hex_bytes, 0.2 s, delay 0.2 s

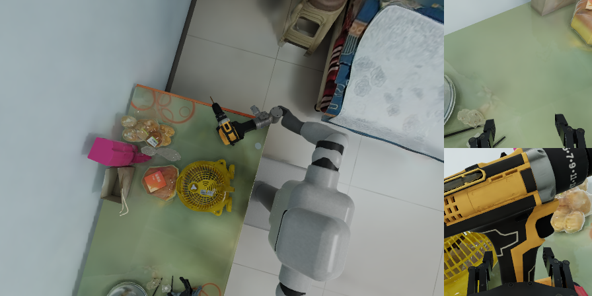R 21 1287 138, -91 -19 -37, -41 29 86, 63. L -198 1202 -514, -66 57 49, 62 4 79, 72. Camera 1396, 0 100 6, 100 0 0

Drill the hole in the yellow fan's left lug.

7DE8077F27D669080B218800800800800800800000
